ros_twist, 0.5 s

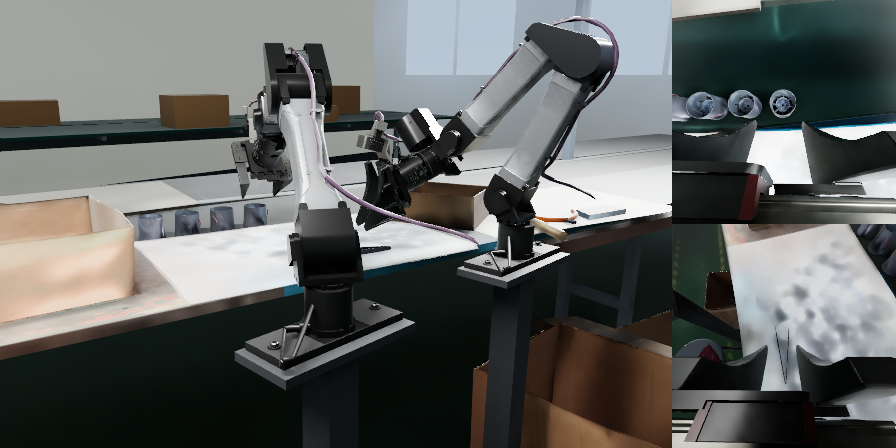R 233 -84 68, 41 80 -43, 88 -47 -3, 45. L 554 -75 82, 77 -25 -59, -32 -95 -1, 71. Camera -513 713 331, 70 -67 -24, -69 -72 0

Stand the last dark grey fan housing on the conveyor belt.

right_twist: {linear: {x: -0.001, y: 0.001, z: -0.001}, angular: {x: 0.01, y: 0.01, z: 0.00}}
right_gripper: {position: 0.045}
left_twist: {linear: {x: -0.001, y: -0.001, z: 0.004}, angular: {x: -0.01, y: 0.00, z: 0.00}}
left_gripper: {position: 0.072}
